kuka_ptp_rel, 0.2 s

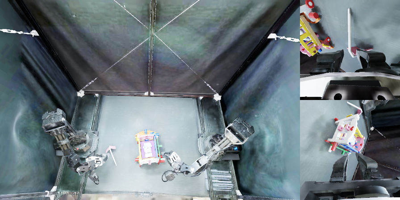R joints 39 -6 34 -60 59 25, -93 -101 172, 42 65 -63, 48 44 76, 22. L joints -69 -11 59 46 66 -13, -88 277 85, 43 -55 -72, 6 81 -59, 28. Camera -262 9 1215, 47 -1 -88, 2 -100 2

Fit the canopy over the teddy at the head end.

R: GRIP(22.7)
L: PTP_REL {A1 2.17, A2 1.40, A3 0.92, A4 2.06, A5 -2.58, A6 -0.84}
L: GRIP(26.9)
